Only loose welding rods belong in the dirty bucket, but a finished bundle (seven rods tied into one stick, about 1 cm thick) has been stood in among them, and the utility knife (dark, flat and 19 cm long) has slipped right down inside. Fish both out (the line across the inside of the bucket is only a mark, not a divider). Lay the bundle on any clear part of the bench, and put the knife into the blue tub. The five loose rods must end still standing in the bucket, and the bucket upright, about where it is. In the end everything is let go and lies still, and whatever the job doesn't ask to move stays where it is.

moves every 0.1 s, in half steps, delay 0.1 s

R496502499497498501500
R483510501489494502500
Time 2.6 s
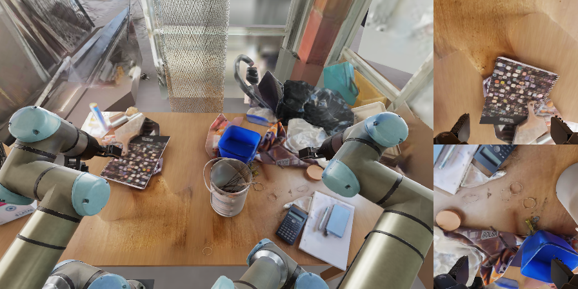C548 R588647366496589546400498495088 L407646362498589545400499496088

R465518503479488503500
R446528505467480502500
R430536504457474500500
R417540503448468495500
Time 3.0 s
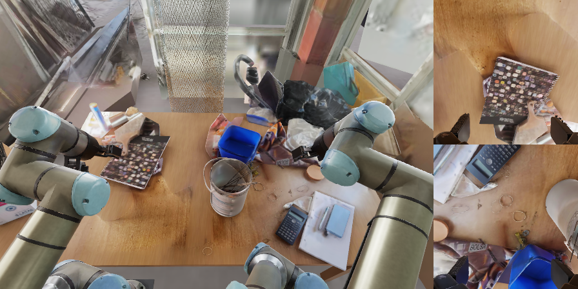C548 R579652366490596528401494484088 L407646362498589545400499496088

R405542499446462488500
R398542498443456481500
R395540495446454474500
R393536494447450468500
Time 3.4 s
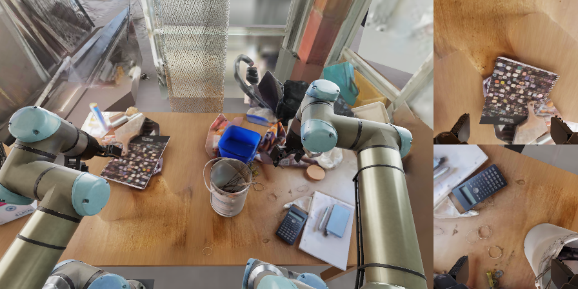C548 R564659366496600495407494464088 L407646362498589545400499496088

R393532494455450463500
R397528497462450460500
R404524497470454461500
R416518497477458466500
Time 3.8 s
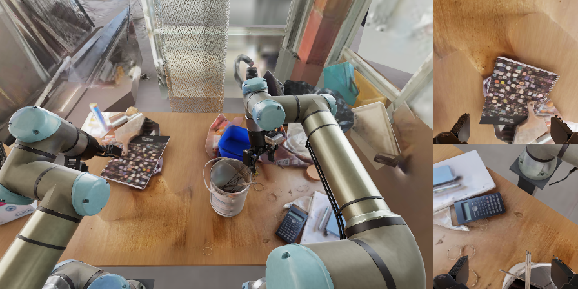C548 R542665364529591469424502435088 L407646362498589545400499496088

R435514498483468475500
R458508499491480485500
R481504500497492493500
R494500501
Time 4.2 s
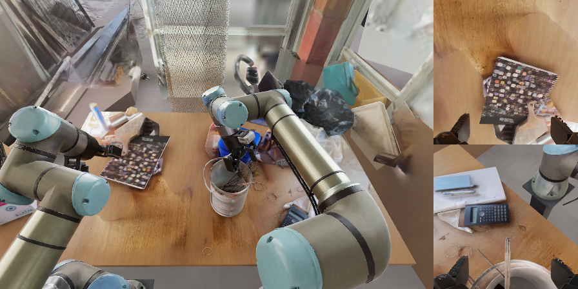C548 R533667364544584468436505424088 L407646362498589545400499496088

hold
hold
hold
R507510497500500500460
R512522493500500500460
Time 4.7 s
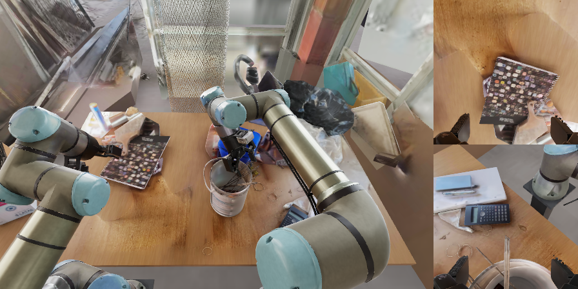C548 R533667364544584468436505424088 L407646362498589545400499496088

R515528491498500499460
R513526492500500500461
R513524492500500500478
R513522492500500500485
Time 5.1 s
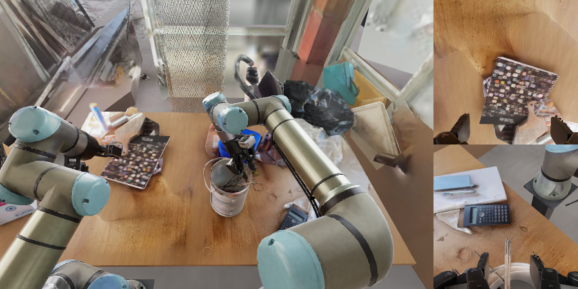C548 R536672362544584468435505424034 L407646362498589545400499496088

R512520493
R510516492
R509516494
R506510494
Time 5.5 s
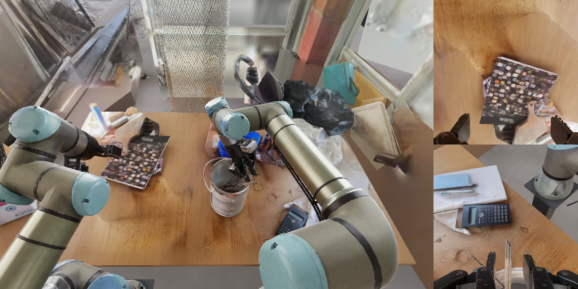C548 R537675361544584468435505424032 L407646362498589545400499496088

R507510497
R505508496
R508510496
R506510494
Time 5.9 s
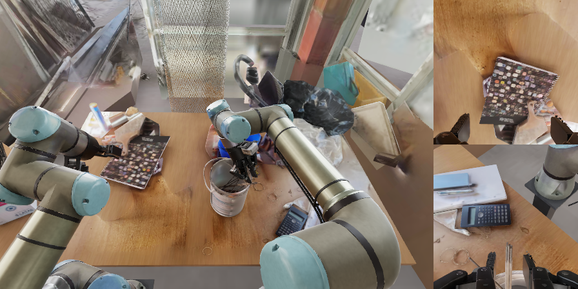C548 R538677361544584468435505424032 L407646362498589545400499496088

R507510497
R504508498
R504506498
R505506496
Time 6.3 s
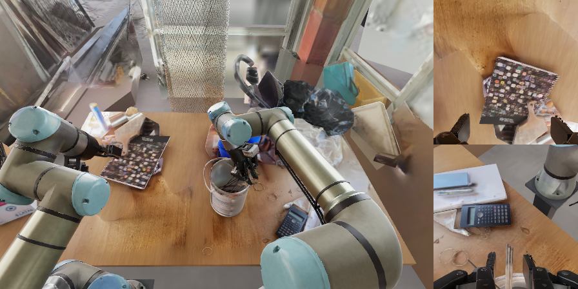C548 R539679360544584468435505424032 L407646362498589545400499496088

R505506496
R504506498
R504504498
R504504498
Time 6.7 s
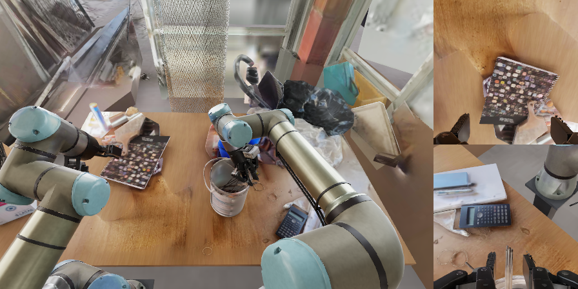C548 R540680360544584468435505424032 L407646362498589545400499496088

R504504498
R502504497
R504504498
R504504498
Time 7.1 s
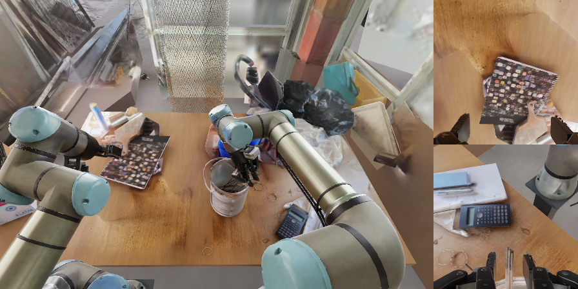C548 R540681359544584468435505424032 L407646362498589545400499496088

R503504499
R501504498
R502504497
R504506498
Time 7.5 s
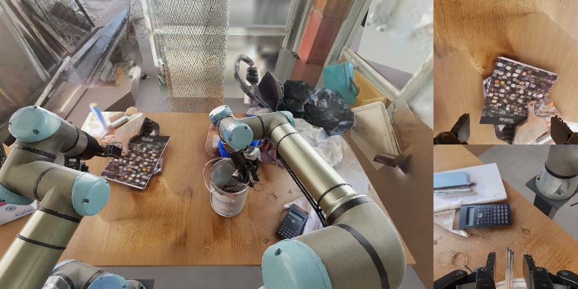C548 R541681359544584468435505424032 L407646362498589545400499496088

R503502499500498500468
R503502499500498500468
R501500498500500500468
R500500500500500500484
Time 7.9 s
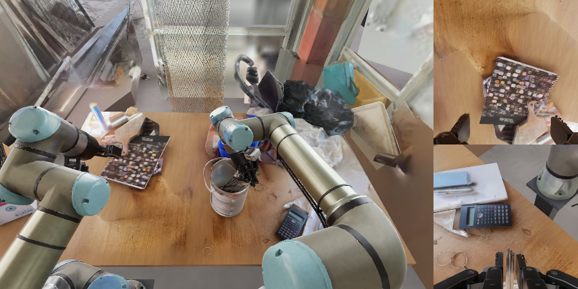C548 R541682359545584468436505423011 L407646362498589545400499496088

R498500499500500500490
R500500500500500500490
R500500500500500500490
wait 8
R508482491
R517462482
R529436471
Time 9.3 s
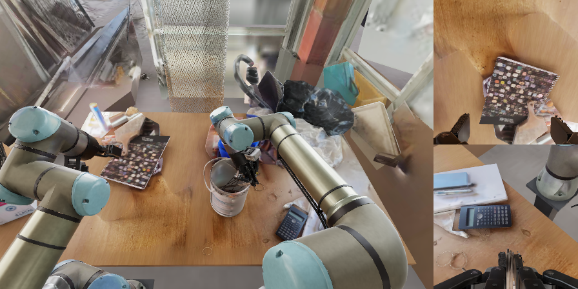C548 R542680358545583468436505423010 L407646362498589545400499496088

R535426465
R541414460
R544410459
R545406458
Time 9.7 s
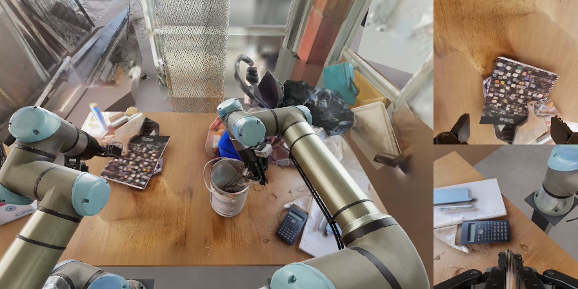C548 R548667351545583468436505423010 L407646362498589545400499496088

R545406458
R546404456
R545406458
R533402457505504503490
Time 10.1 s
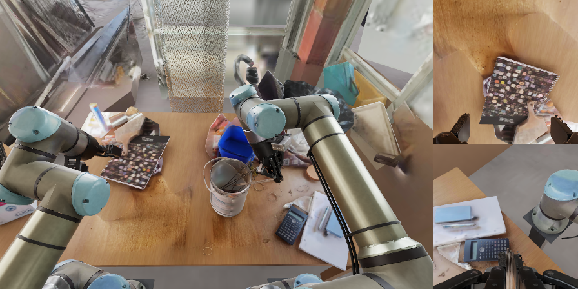C548 R557647342545584468436505423010 L407646362498589545400499496088

R520400458508508503490
R478404464516516505490
R445414471523522505490
R418428479526526508490
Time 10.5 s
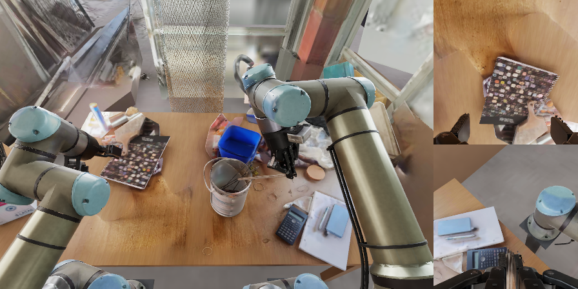C548 R555630336539587472429509430010 L407646362498589545400499496088

R415440484526528508490
R427456490520522506490
R445466492516518505490
R473484497508508503490
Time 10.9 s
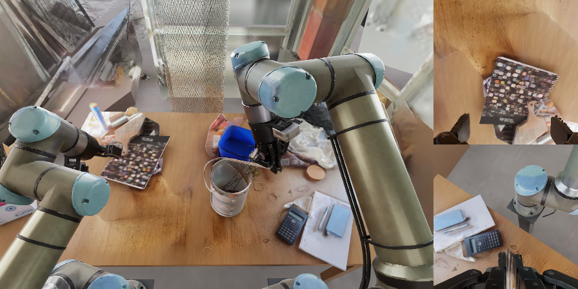C548 R542621333532592479420515443010 L407646362498589545400499496088

R489492498
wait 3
R497504505
R488514518504502498490
R474530540507506497490
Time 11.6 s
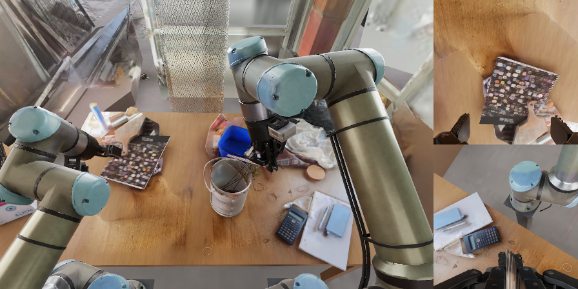C548 R540620334531593480418516444010 L407646362498589545400499496088

R458548561511510495490
R439564577515512495490
R423582588518514495490
R406598591522516495490
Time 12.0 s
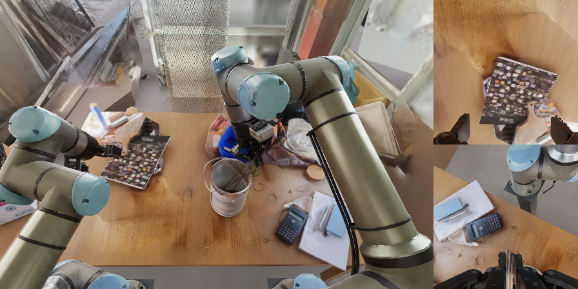C548 R530631347533594487415523452010 L407646362498589545400499496088

R392614591524520497490
R376628586527520499490
R366642579527522499490
R357654564529524500490
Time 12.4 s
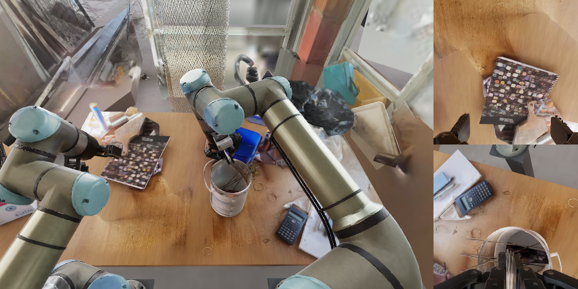C548 R512650361533594496411530465010 L407646362498589545400499496088

R352664546529526503490
R351670526531526508490
R353672508529524510490
R360670491528524512490
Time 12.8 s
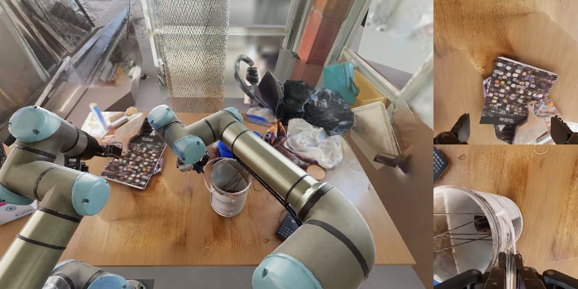C548 R484680369531595509406532486010 L407646362498589545400499496088

R367668472527524510490
R379664458524524514490
R392656446523524515490
R408644439521522516490
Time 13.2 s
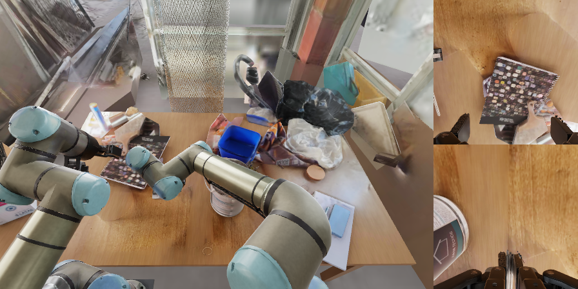C548 R458713363524594523403523508010 L407646362498589545400499496088

R424628438519520515490
R438614438514516514490
R452596442513514513490
R464578450509512511490
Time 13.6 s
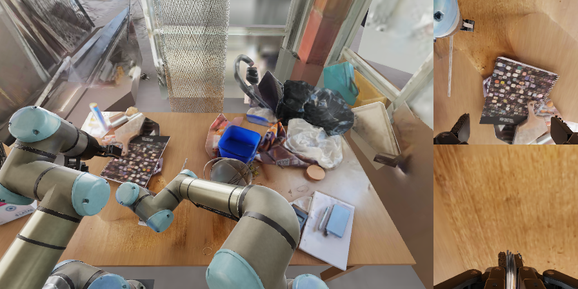C548 R446735352518594530403512521010 L407646362498589545400499496088

R477556463507510507490
R487536477504506505490
R495516489
R499506497
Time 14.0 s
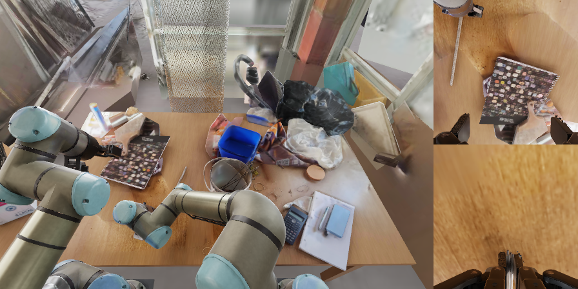C548 R442742347516593532404508525010 L407646362498589545400499496088

hold
hold
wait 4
R500500500500500500525
R500500500500500500525
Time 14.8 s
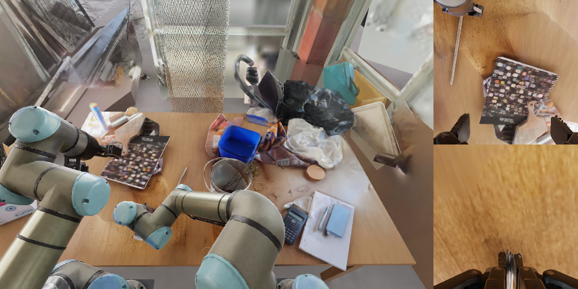C548 R442742347516593533404508525010 L407646362498589545400499496088

R500500500500500500525
R500500500500500500515
hold
hold
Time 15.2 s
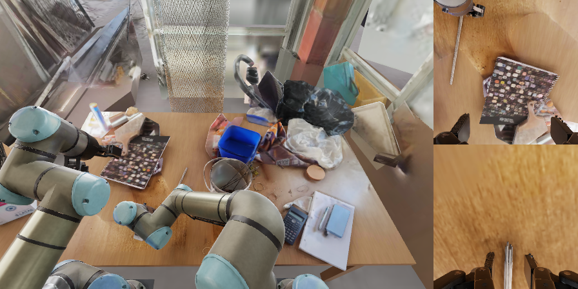C548 R442742347516593533404508525035 L407646362498589545400499496088

hold
hold
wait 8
R509464501498502499524
R516428501497504501524
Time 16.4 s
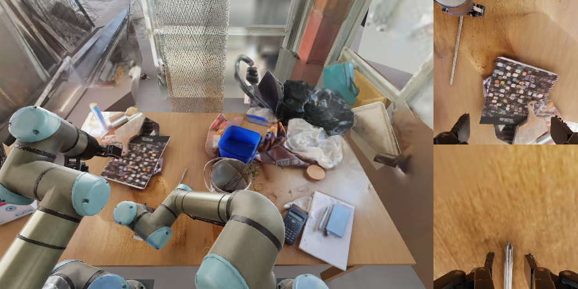C548 R443742347516593532404508526035 L407646362498589545400499496088

R541396508496514507527
R561396509492522512514
R582398511488530514500
R584400510488532514500
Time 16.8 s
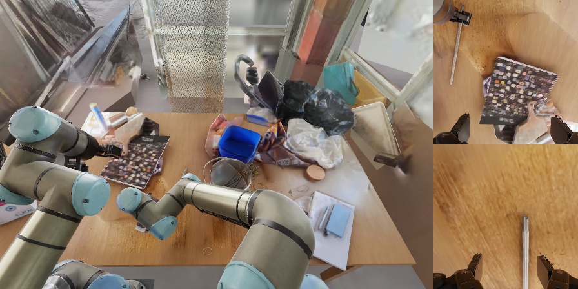C548 R451725348515595527406505534062 L407646362498589545400499496088

R588402512488532514500
R588402512487532516500
R588404512487532516500
R589404513488532514500
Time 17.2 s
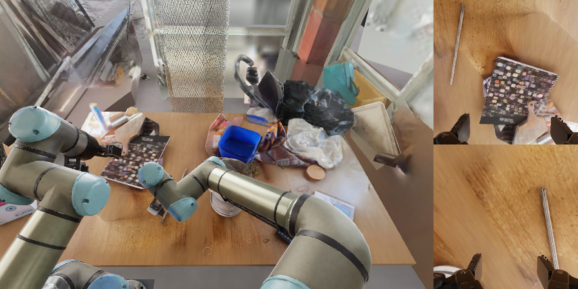C548 R469705350510598515416500555063 L407646362498589545400499496088

R591408515490530512500
R594410517488530514500
R595412520488530514500
R597412523490530512500
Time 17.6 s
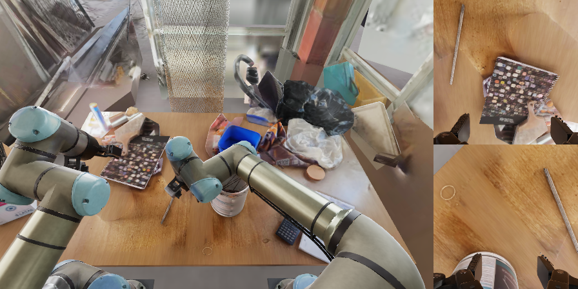C548 R484691352505600507427499568063 L407646362498589545400499496088

R599416525490526512500
R599418527491526513500
R601422528492524512500
R603422529492524512500
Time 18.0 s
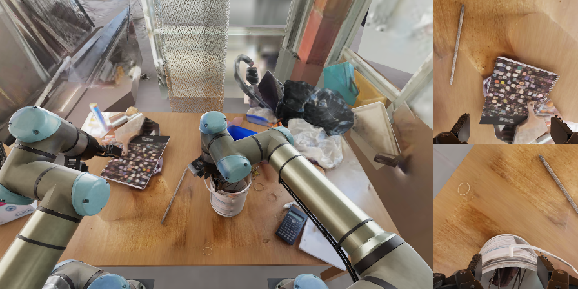C548 R504675357497600500442498581063 L407646362498589545400499496088

R604424531491524511500
R604426531491524511500
R594434528492522509500
R584440525494518508500
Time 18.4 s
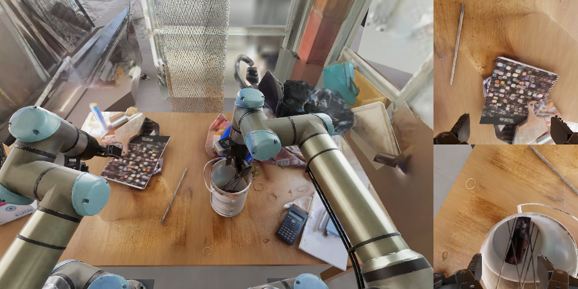C548 R523662363490599495454500589063 L407646362498589545400499496088

R549464513497510505500
R521484504
R500498500
hold
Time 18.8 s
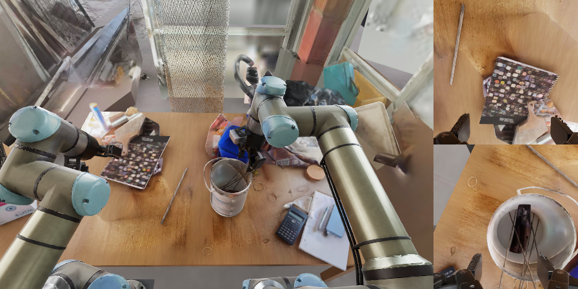C548 R529658365488599494458501591063 L407646362498589545400499496088

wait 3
R497510505
R486540517499502504500
R471586533497502508500
R455628542495504511500
R445660543493504514500
R441680531492506516500
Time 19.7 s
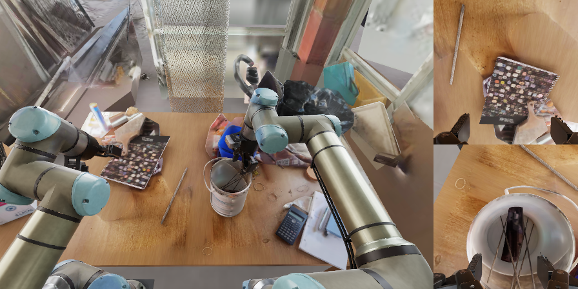C548 R522677372482598492460500592063 L407646362498589545400499496088

R440688515490506515500
R441684495490504515500
R446666481491504513500
R455642470492504512500
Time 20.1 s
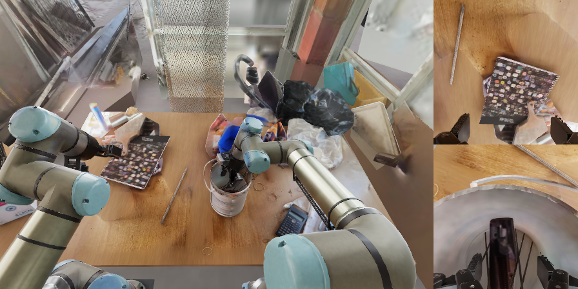C548 R513707373473595488462501593063 L407646362498589545400499496088

R465608470493504510500
R479568477496502507500
R491530489
R498508496
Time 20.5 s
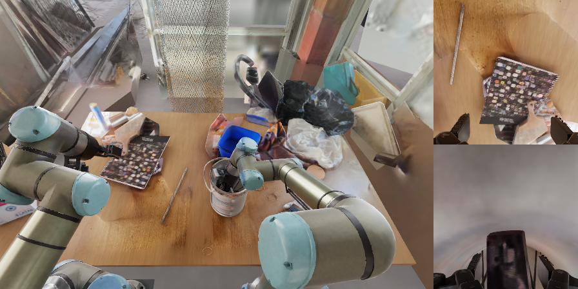C548 R507725368467593485464502593063 L407646362498589545400499496088

hold
hold
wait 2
R500500500500500500460
R500500500500500500460
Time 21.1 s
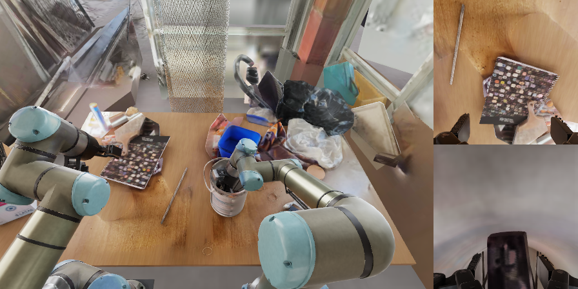C548 R507725368467593485464503593062 L407646362498589545400499496088

R500500500500500500460
R500500500500500500460
R500500500500500500460
R500500500500500500460
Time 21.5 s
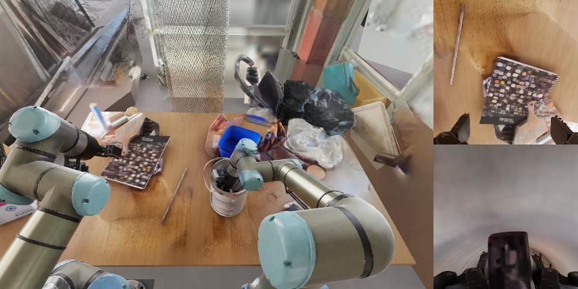C548 R507725368467593485464503593048 L407646362498589545400499496088

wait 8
R500490500498500506490
R502480501496502509490
R503468502495502516490
R503462502493502517490
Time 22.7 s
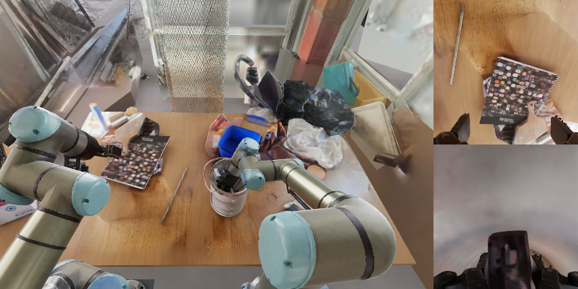C548 R507723368463591483465503594048 L407646362498589545400499496088

R502458501494500520490
R501456503494502520490
R498454503495502523490
R496450502495502523490
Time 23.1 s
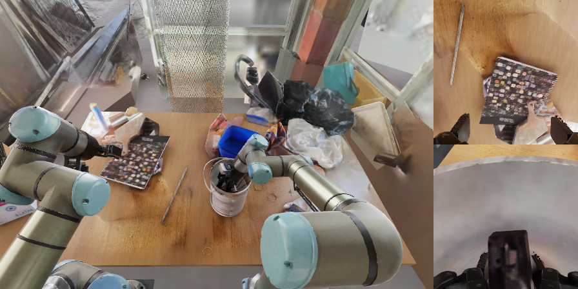C548 R507715368451585479465503594048 L407646362498589545400499496088

R493448500495500526490
R493448500495498526490
R493448500495498526490
R493446500493498524490
